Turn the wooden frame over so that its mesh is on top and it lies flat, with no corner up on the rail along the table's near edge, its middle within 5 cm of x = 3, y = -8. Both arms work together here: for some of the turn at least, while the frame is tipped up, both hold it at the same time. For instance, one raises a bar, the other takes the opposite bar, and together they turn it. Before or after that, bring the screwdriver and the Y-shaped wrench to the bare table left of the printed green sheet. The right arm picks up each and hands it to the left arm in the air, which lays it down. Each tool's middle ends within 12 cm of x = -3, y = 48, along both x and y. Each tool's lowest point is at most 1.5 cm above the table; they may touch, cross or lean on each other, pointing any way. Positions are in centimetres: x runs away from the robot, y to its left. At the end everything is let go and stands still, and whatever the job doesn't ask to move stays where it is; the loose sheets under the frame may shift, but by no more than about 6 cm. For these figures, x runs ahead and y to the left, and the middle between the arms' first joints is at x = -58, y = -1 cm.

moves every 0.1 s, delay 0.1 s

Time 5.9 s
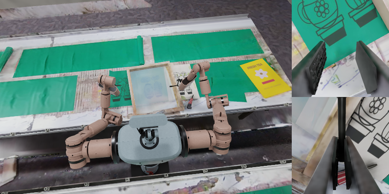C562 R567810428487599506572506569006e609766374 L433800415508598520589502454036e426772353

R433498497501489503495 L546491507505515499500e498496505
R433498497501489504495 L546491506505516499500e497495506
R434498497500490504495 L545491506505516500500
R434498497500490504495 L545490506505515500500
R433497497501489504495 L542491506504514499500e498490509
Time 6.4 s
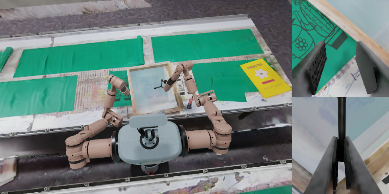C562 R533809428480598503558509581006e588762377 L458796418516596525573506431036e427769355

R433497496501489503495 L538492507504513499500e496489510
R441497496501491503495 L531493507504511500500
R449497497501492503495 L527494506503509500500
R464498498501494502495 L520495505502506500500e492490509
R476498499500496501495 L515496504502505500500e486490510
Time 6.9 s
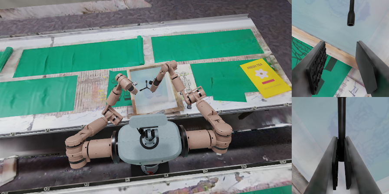C562 R506809426475597501544510589006e572755377 L475792421523594527559509420036e427765359

R489499499 L505499503501503500500
R496499500
hold
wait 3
L501503501
L502506501
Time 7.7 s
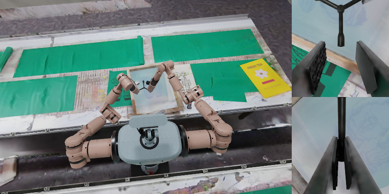C562 R503809426475597501542510590006e568752377 L476792422523593527557510418036e423763361

L503513503e486501503
L504519504500499500500e482501504
L502522506
L504523506
L504519504e488500502
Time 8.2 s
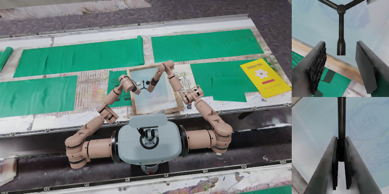C562 R503809426475597501542510590006e568752377 L479801425523593528558510419036e419764361

L503515503e484496505
L499509503
L499505502
L500502501500500500464
L500501500500500500464e493495504
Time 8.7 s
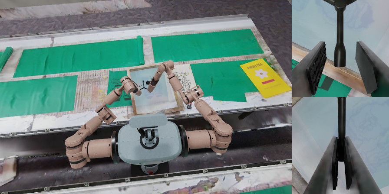C562 R503809426475597501542510590006e568752377 L479806425523593527558509419010e415764362

L500500500500500500490e493495504
L499500501500500501495
L500500500500500501495
L500500500500500500495
hold
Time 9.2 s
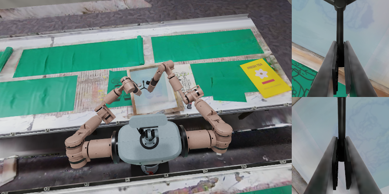C562 R503809427475597501542510590006e568752377 L480806425523594527558509419005e414763363

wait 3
R500500500500500500531
R500500500500500500531
R500500500500500500513
hold
hold
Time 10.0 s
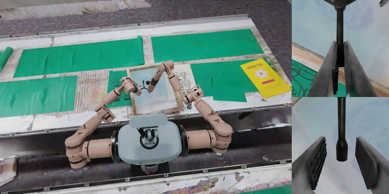C562 R503809427475597501542510590035e569752377 L480806425523594527558509419005e414763363

hold
R503493499
R506487499
R516485499501494501519 L493500499
R526485498501490501519 L486500497e480501501
R541493497500484501505 L471502497501499498495e466506498
R551500496501479502500 L457503497
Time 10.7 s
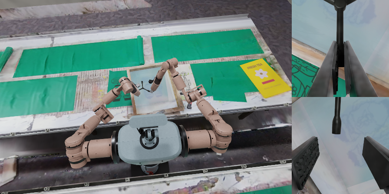C562 R513802425473596498525509596054e577753379 L474806424524593528558509419005e406764362

R559508496501477502500 L444503499501498498495
R562513494500474502500 L437504498500498497495
R563515494500474502500 L433505498500498497495
R563515494501474502500 L433505498500498497495
R564514494501474502500 L433505496500498497495e458512474
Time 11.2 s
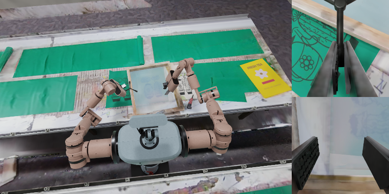C562 R544807421472595486474507596054e600757380 L442808424528592529560507420005e382770354

R564514494500474502500 L434504495500498497495e462511472
R563514494500475502500 L435505493500497496495
R562514493500475502500 L435506491500497497495
R563514493501474502500 L436510488500498497495
R563513493501474502500 L438513486500498497495
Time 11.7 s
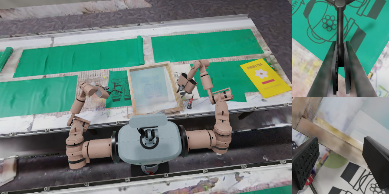C562 R576815417478594475428502569054e620756378 L409810420533589530562504421005e362773339

R556511494500478501500 L439520483500497497495e475509462
R548510495500481500500 L440525482500497497495e481511462
R533507497500487500500 L446528481499497497495
R522504498500493500500 L450529482500498497495
R511502499500496500500 L462529486
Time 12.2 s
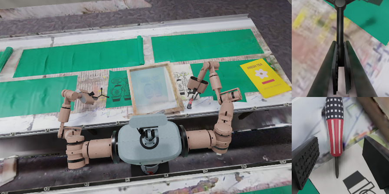C562 R597819414485594469410500543054e630753375 L380822412537587532563501422005e350776322

R504501500 L472527489
R500500500 L485522493499499499495
L494517497e507508496
L499510499500499499531e508507499
L501505500500499499531
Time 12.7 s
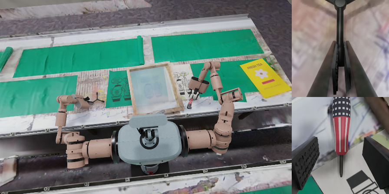C562 R598819414486594469409500542054e631753375 L372833409538587532565500424023e348779316

L501502500500500500513
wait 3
R500503500 L499496500
R500507499 L499492500
R499514499 L498486499
R499520499 L498481498
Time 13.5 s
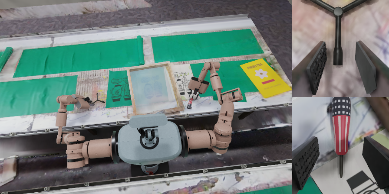C562 R598822414486594469409500542054e631754374 L372831408538587531565499424035e348778316

R499522499 L497477498
R499522498 L497475499
R499517498 L497476499
R499512499 L497478498
R499507500 L498483499e501498506
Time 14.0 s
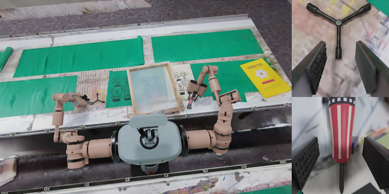C562 R598832414486594469409500542054e630757373 L371819407538587531565499424035e346775317

R500504500 L498488500e503500506
R500502500 L500494501
hold
hold
hold
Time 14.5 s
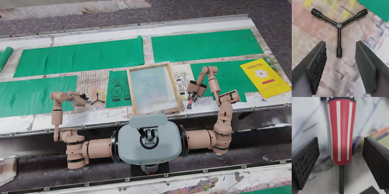C562 R598833414486594469409500542054e629758373 L370816407538587531564499424035e346774319

R500500500500500501460
R500500500500500501460
R500501500500501500470
R500500500500500500477
R500500500500500500477
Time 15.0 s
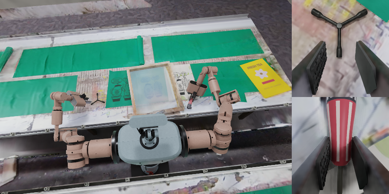C562 R598833414486594469409500542024e629758373 L370816407538587531564499424035e346774319

R500500500500500500477
R500492500 L507499501500501500518
R500485500 L513497502500502500518
R499470500 L525494505500503500505
R499458501 L535492508500504500500
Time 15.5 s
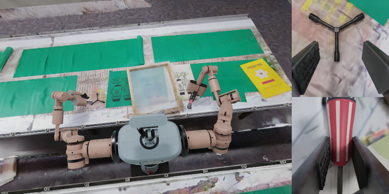C562 R598827413486594468409500542024e629756374 L375814408538587531563499423053e349775322

R489455503501503501490 L546490510501506501500
R480457504500506501490 L553489511501506501500e527507527
R464470505499508501490 L557488511501507500500e532507530
R451481507499511502490 L559487512501508500500
R440490507499513503490 L559487511501507500500
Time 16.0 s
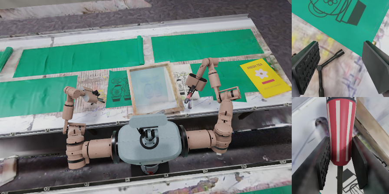C562 R584809416480593470416500554024e624751378 L403809413541587527554500416053e360777334

R435496507499514503490 L559487510501507500500
R433498507499514503490 L558487509500508500500
R433498507499515503490 L559487508500508500500e540496529
R433498507499515504490 L559487508501507500500e543496527
R433498507499514504490 L561486507501507500500
